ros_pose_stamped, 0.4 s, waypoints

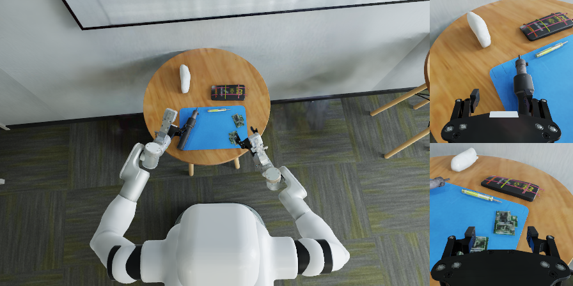R 483 -129 64, 87 34 -35, 39 -92 7, 62. L 529 164 86, 72 -26 -65, -40 -91 -8, 65. Camera 51 -5 1319, 30 1 -95, -3 -100 -2
right_pose: {position: {x: 0.4832, y: -0.1293, z: 0.0645}, orientation: {x: -0.801, y: -0.184, z: -0.563, w: 0.083}}
right_gripper: {position: 0.0622}
left_pose: {position: {x: 0.5286, y: 0.1644, z: 0.0860}, orientation: {x: 0.884, y: -0.203, z: 0.417, w: 0.053}}
left_gripper: {position: 0.0646}

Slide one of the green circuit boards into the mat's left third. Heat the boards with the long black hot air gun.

right_pose: {position: {x: 0.4490, y: -0.0952, z: 0.0364}, orientation: {x: -0.826, y: -0.170, z: -0.528, w: 0.105}}
right_gripper: {position: 0.0611}
left_pose: {position: {x: 0.5082, y: 0.1278, z: 0.0658}, orientation: {x: 0.921, y: -0.185, z: 0.334, w: 0.070}}
left_gripper: {position: 0.0637}
